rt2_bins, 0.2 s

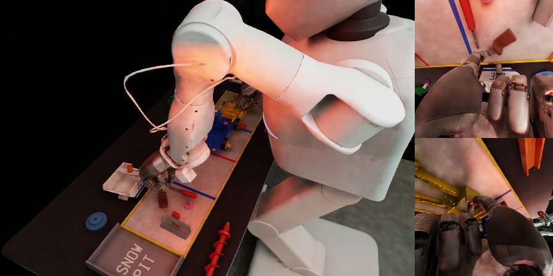R 295 -267 40, 8 15 -99, -99 10 -6, 5, tips -45 -87 191, -44 -98 192, -28 -77 96, -8 -81 90, 9 -89 81. L 431 232 52, -6 8 -99, 83 56 0, 32, tips -54 73 195, -53 115 196, -29 79 95, -10 81 92, 9 87 82. Camera 94 682 765, 27 -68 -68, -93 -36 0

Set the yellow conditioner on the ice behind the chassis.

0 128 128 128 128 130 129 202 125 133 131 126 123 130 128 128 128 128 128 128 128 128 128 128 128 128 128 128 128 174 128 128 128 128 128 128 128 128 128 128 128 128 128 128 128
